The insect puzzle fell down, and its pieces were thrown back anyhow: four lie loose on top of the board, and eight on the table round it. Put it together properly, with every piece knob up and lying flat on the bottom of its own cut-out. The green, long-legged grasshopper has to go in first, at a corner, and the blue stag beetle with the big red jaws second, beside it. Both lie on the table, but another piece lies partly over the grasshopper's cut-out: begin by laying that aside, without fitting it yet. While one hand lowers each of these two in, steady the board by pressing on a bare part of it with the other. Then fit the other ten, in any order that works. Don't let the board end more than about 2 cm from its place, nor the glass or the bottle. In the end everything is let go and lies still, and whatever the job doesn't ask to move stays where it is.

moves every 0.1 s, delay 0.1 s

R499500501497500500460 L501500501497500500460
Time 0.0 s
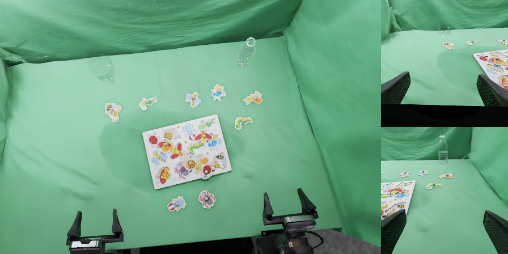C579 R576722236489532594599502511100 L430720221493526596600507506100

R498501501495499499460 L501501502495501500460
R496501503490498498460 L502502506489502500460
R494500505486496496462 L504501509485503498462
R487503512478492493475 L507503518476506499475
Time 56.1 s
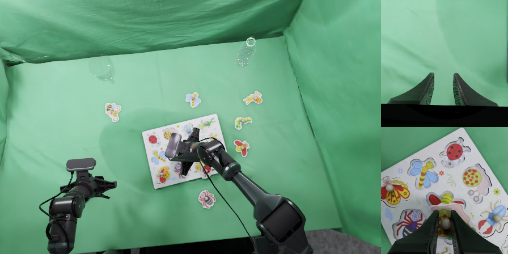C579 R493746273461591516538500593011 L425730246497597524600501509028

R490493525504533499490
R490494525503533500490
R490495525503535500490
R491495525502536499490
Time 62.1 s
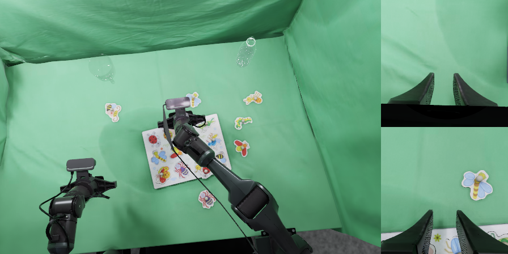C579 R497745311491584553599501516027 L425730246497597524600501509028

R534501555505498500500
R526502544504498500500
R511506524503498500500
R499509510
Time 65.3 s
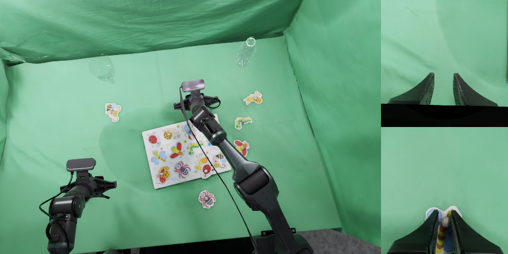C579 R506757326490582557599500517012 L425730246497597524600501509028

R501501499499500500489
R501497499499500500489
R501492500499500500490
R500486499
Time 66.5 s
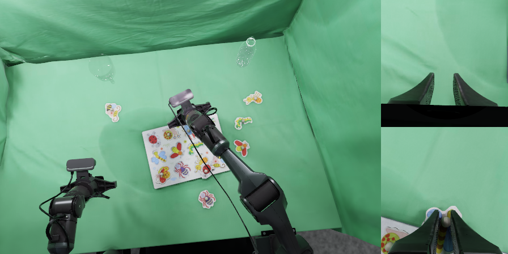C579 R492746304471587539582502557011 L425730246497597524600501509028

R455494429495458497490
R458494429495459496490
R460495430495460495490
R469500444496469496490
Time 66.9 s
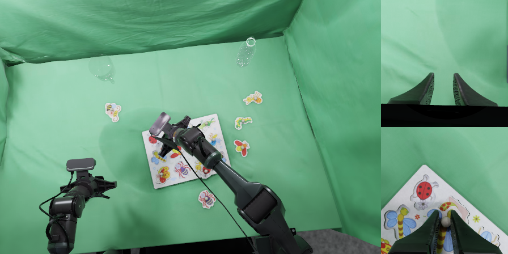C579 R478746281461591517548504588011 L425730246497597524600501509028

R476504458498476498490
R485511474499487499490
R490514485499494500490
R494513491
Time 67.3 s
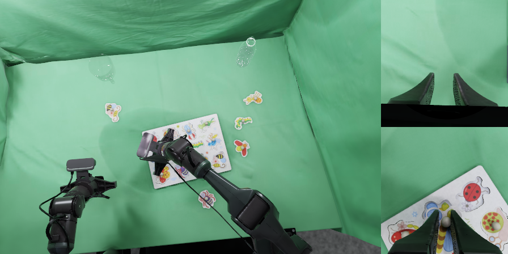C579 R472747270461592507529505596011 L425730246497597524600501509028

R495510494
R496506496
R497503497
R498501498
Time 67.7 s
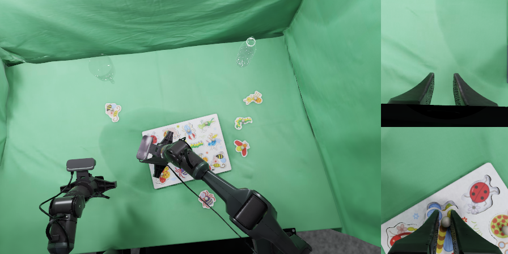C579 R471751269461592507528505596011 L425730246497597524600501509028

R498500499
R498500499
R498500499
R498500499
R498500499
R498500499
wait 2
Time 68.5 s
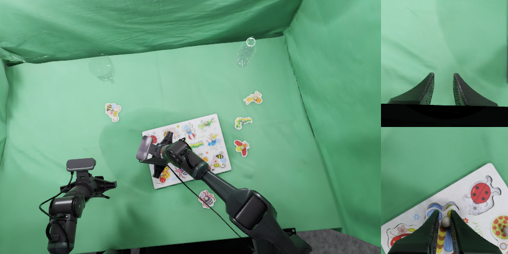C579 R471751268460592507529505596011 L425730246497597524600501509028

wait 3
R499504499
R498508498
R499509499
R499509499
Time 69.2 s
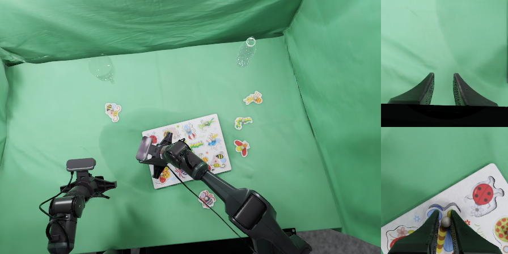C579 R470752268460591507528505596011 L425730246497597524600501509028

R500506500
R500505500
R499503500
R499503501
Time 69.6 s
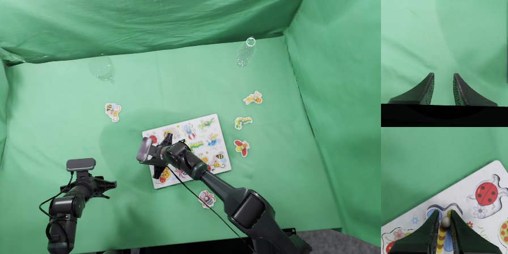C579 R470755268460591507528506596011 L425730246497597524600501509028

R500503502502500503490
R501502504504501505490
R502502504504501507490
R504502504504501507490
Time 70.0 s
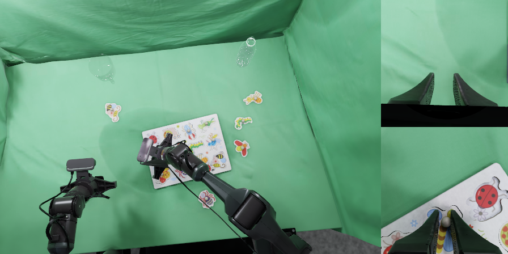C579 R469755268456590509528504596011 L425730246497597524600501509028

R504502504504501507490
R504502504505501507490
R501501501505500507490
R499501498505499507490
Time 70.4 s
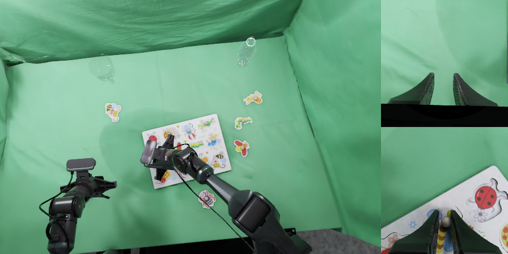C579 R469755268448584514528501596011 L425730246497597524600501509028

R499500498503500505490
hold
hold
hold
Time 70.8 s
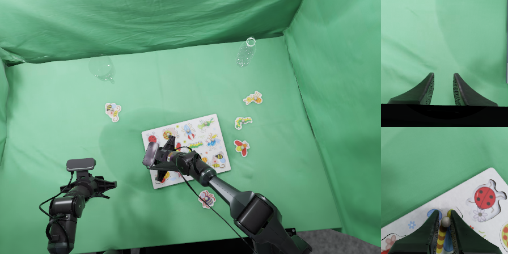C579 R469756268444581517528500596011 L425730246497597524600501509028

hold
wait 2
R500500500500499499517
R498500500500499499517
R498499500500500500512
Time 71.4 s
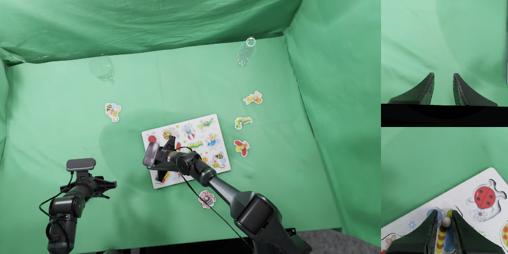C579 R469756268444581517528500596020 L425730246497597524600501509028

R498499500
R498494500
R498489500
R502478501501499501500 L505501499500501500500
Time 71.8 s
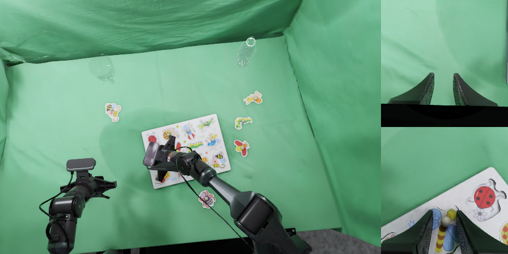C579 R469756268445582517529500596026 L425730246497597524600501509028

R505467501502498502500 L510501498500503500500
R527468504503496498500 L521504495500507500500
R550477506503494494500 L531506492501510500500
R571488510502492491500 L549510488501517500500
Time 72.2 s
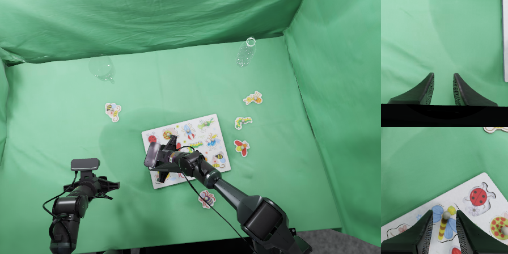C579 R473747267444581516526498597026 L429731245498597524600501504028

R579495511501491490500 L562511485502522501500
R581497510500491490500 L572513483502525501500
R579497508500492491500 L575513482503527501500
R579497507499493493500 L576514482503526501500
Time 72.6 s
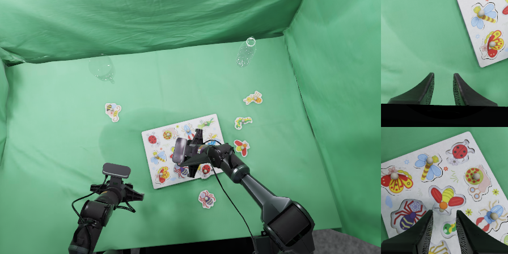C579 R499746271452587512517495598026 L451734241505597525598501478028

R580497507499494494500 L576516483502526501500
R580497507499495495500 L576517483501524501500
R579497507498496497500 L577516484502522500500
R577498506499497498500 L579513485503519499500
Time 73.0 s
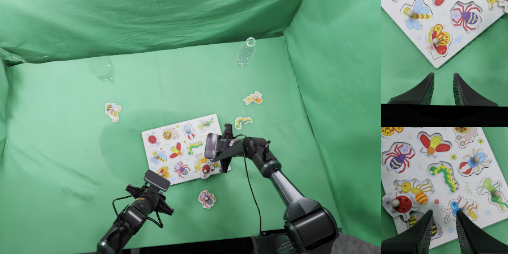C579 R526745274457590510512495599026 L477740235512597523586502450028

R575498506 L579512485504518497500
R558505503497498499500 L578510486504515496500
R542511502495498500500 L577508486504514494500
R519515498495499500500 L563508489504510495500
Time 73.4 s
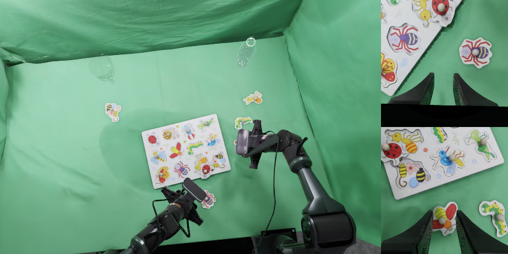C579 R550746277458590508512497599026 L506745229520595523573501432028

R503516497496498500500 L550508491503508496500
R496512498 L527510498502504498500
R495511498 L510512503
R496507499 L500511505
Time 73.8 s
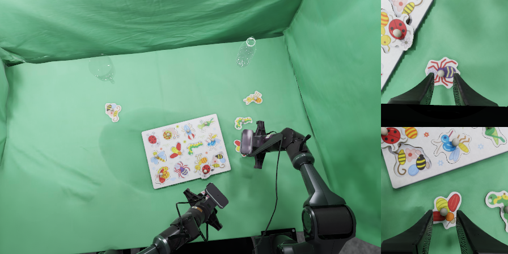C579 R552750276458591505510500599026 L518748227524594523569500427028

R496504499 L498509505
R497502500 L496507504
R498502500 L496505503
R498502500 L496503501
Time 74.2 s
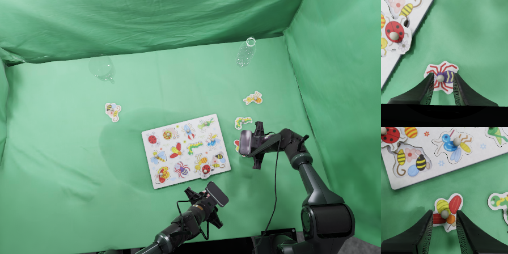C579 R551751276458591505510500600026 L519750229526594523569499427028

R498502500 L496503501
R499502500 L496503501
R499502500 L496503501
L496503500
L496503500
L497502500
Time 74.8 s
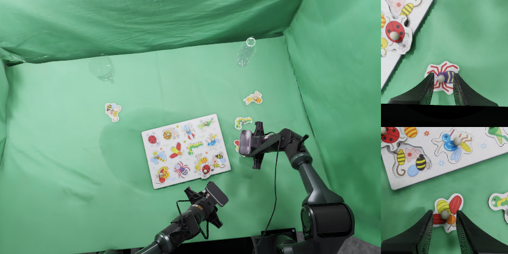C579 R551751276458591504510500600026 L518750229526594523569500427028

L497501501
L498501501
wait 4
L498505501
L498510502
L498513502
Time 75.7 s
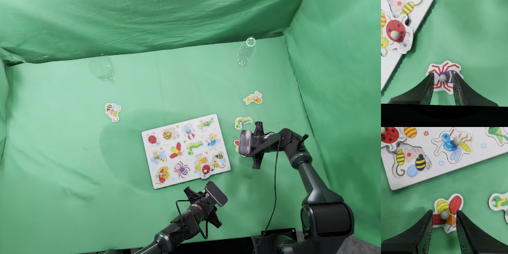C579 R551752276458591504510500599026 L518752229525594524568500427028

L498513502
L499511501
L500509500
L499508500
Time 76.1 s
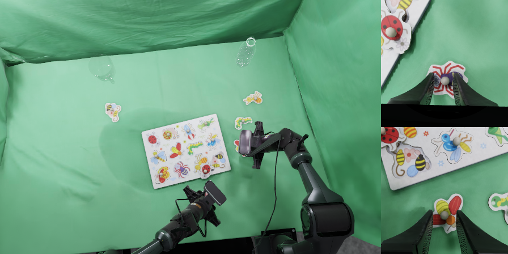C579 R551752276458591504510500599026 L517756229525594524568501426028

L499507499
L499505499499499500472
L499505499499498500472
L498503498499499501486
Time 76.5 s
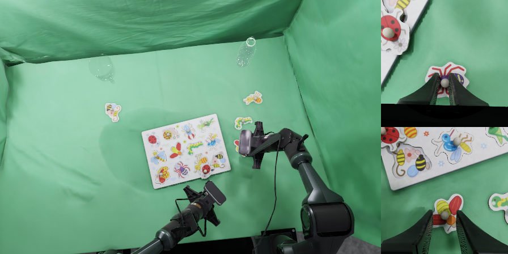C579 R551751276458591504510500599026 L518756230526593524567501426013

L498502498499499501491
L498498498499499501491
L498493499499499501491
L498485499
L498477500
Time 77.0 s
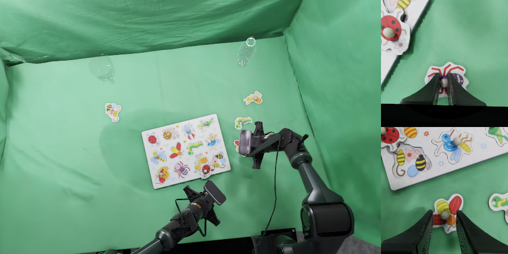C579 R551751276458591504510500599027 L517756230525594524568501426011

L489468513497497502491
L480463525494495504491
L463472541490493507491
L452484551488493509491
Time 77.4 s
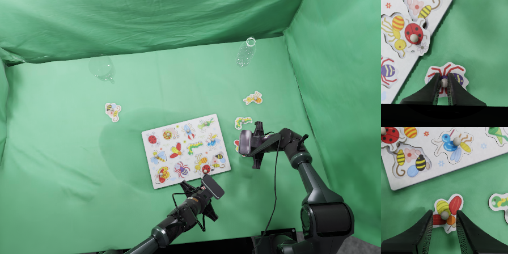C579 R551751276458591504510500599027 L513748236521595522570502429011

L454495547488494508491
L461503539488495507491
L475509522492497504491
L486513510495499502491
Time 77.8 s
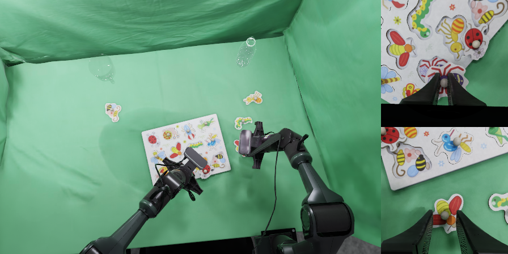C579 R551751276458591504510500599027 L496747254510599513576501435011

L494512503497500500491
L497510501
L499506500
L501503499
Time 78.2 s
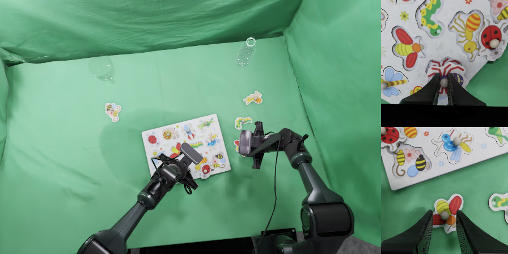C579 R551751276458591504510500599027 L494750255509599511575501434011

L502501498
L502500498
L502500498
L502500498
L502500498
L503500498
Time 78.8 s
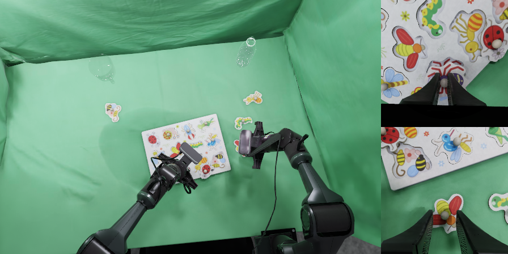C579 R551751276458591504510500599027 L494750255509599511575500434011

L502500498
L501500498
hold
hold
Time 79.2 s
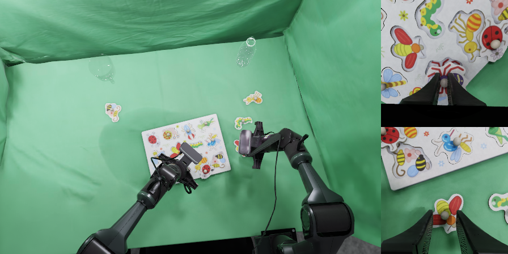C579 R551751276458591504510500599027 L495751255510599510575499434011

L500503500500501499491
L499506501
L499508501
L500509501
L500507500
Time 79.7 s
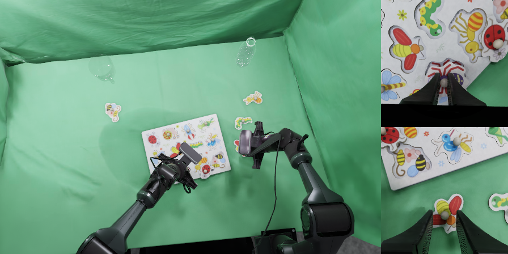C579 R551751276458591504510500599027 L494753255511599510575499433011

L500506500
L500505500
L501504501
L501503501502501498491
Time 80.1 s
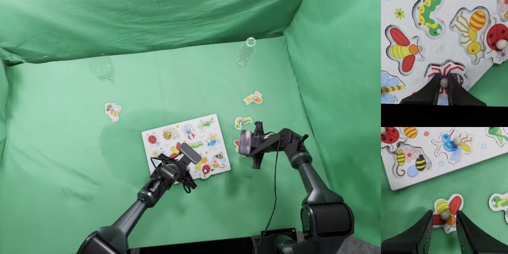C579 R551751276458591504510500599027 L494754255511599510575499433011

L501503501505501496491
L501504500506500495491
L500503499507500495491
L500503499507500495491
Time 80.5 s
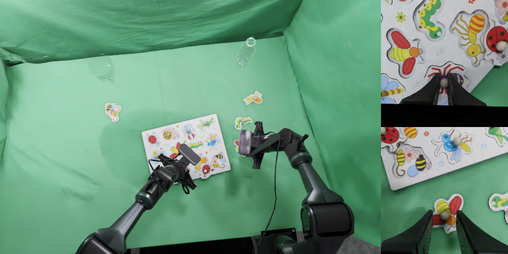C579 R551751276458591504510500599027 L495755256516597517574499433011

L500503499507500495491
L500502499507500495491
L500501500507500495491
L500501499504500496491
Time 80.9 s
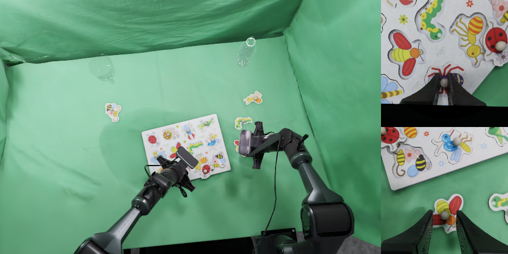C579 R551751276458591504510500599027 L495755256521595525574501433011

hold
hold
hold
hold
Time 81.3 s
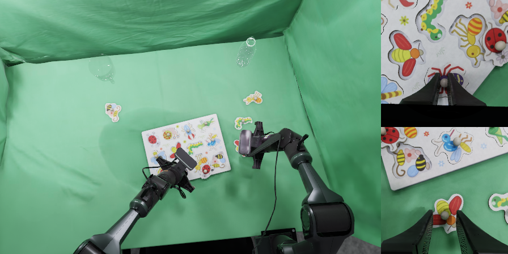C579 R551751276458591504510500599027 L495755256523594526574500433011

hold
R498504499 L500500500500500500519
R497509498 L500500501500500500519
R497512498 L500500501500500500513
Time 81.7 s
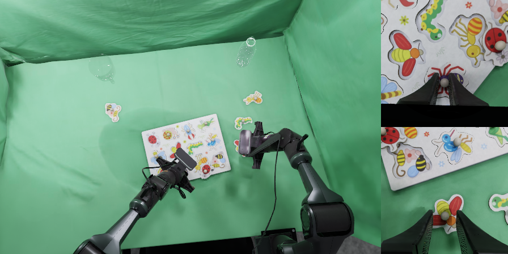C579 R550752276458590504510501600027 L495755256523594526574500433027

R499514498
R500513499 L500494501
R501511499 L500489502
R502510498 L499477501503500499500
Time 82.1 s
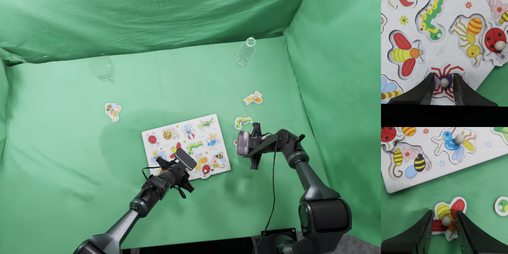C579 R550755276457590504510501599027 L495755256523594526574500433028

R502510498 L499465502505500497500
R502509498501499500473 L490447502509498495500
R502508498501499499473 L481436499511497494500
R502504498500500499487 L459441494507492496500
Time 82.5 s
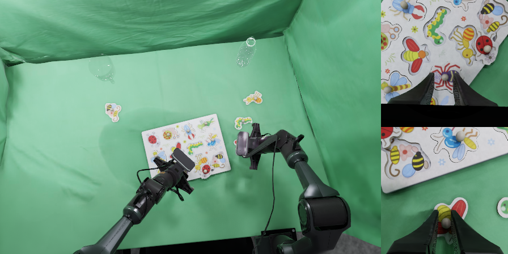C579 R549757276457590504509500600011 L493741256528590534575501434028

R502502498500500499489 L442452489503489499500
R503498498500501499489 L428473485496484503500
R503493499500500499489 L422488483491482506500
R502486499 L421497482488479507500
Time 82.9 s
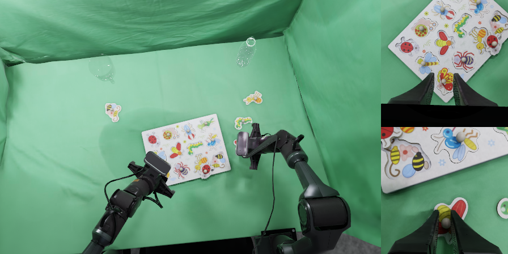C579 R549757275457590504510500600011 L472728253523590538585500448028

R501478499 L422500482488478507500
R491470500501506498490 L436504484488481506500
R480464500501511497490 L450508487488485505500
R466473500501518496490 L468512492491491503500
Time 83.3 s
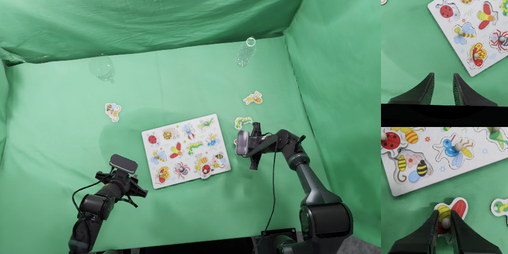C579 R546749275458591506514500599011 L450729248510595529595500468028

R457483500501523496490 L479514496495496502500
R456492502502525495490 L487513498497499502500
R458496505503526495490 L491511500
R461496506503525495490 L495506502
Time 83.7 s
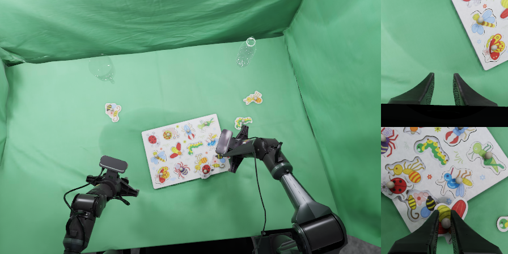C579 R533745273465593512535501594011 L445733247507596525596500472028

R463496507503524496490 L498503503
R463497507503523496490 L500501502
R463499507502522496490 L500501502
R460499506502523496490
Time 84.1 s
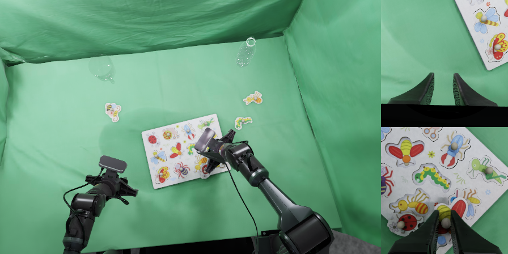C579 R518745274477595521560497580011 L444734247507597525596500472028

R458499505501525496490
R453499503500528496490
R448499503500530495490
R454501502500528495490
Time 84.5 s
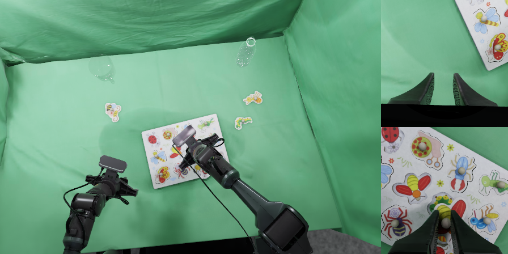C579 R501745274489596525580494559011 L444734247507597525596500472028

R462504502500524496490
R477509499500515497490
R489513498501508498490
R496512498501503499490
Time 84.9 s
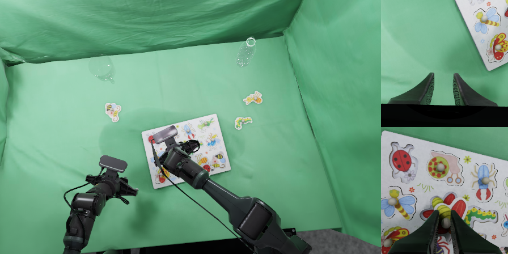C579 R490749272498597525590491542011 L444734247507597525596500472028

R497509500
R498504502
R498501503
R499500503
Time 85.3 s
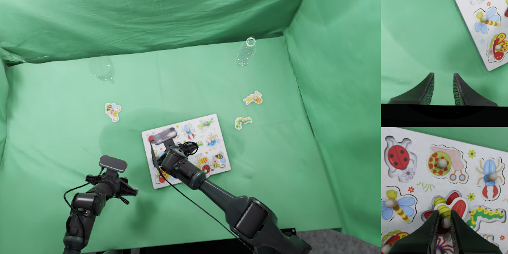C579 R490751272499597525591490541011 L444734247507597525596500472028

R500500504
R500500504
R500500504
R500500504
R500500504
R500500503
hold
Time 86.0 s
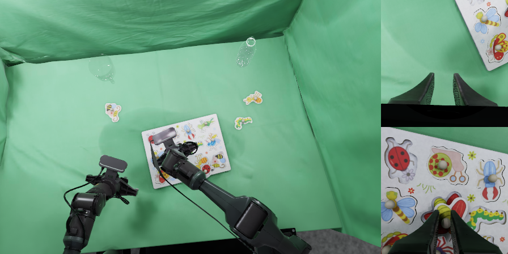C579 R490751272499597526591490541011 L444734247507597525596500472028

hold
hold
hold
R498503501501500500490
R497507501
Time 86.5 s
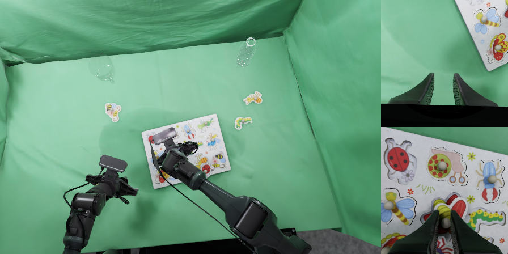C579 R490751273499596527591490541011 L444734247507597525596500472028

R497509501
R498509500
R499508500
R499506500
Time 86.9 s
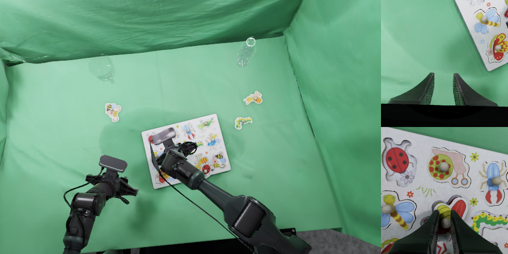C579 R489754273499596527591490541011 L444734247507597525596500472028

R499505500
R499505500
R499504500503500502490
R499504500504500505490
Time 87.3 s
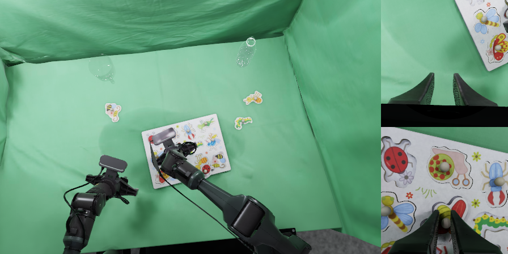C579 R489755273499596528591490541011 L444734247507597525596500472028

R499504500505500506490
R499504500505500507490
R499504500505500507490
R500504500505500508490
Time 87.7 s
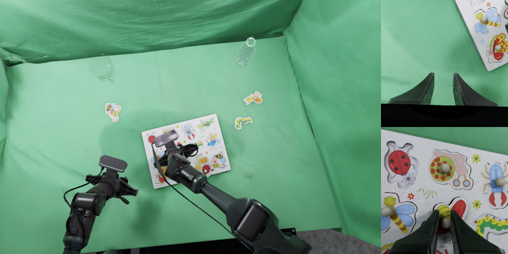C579 R489755273491593535591494540011 L444734247507597525596500472028

R500504499504500507490
R499503499504500507490
R499503499503500505490
R500501500502500503490
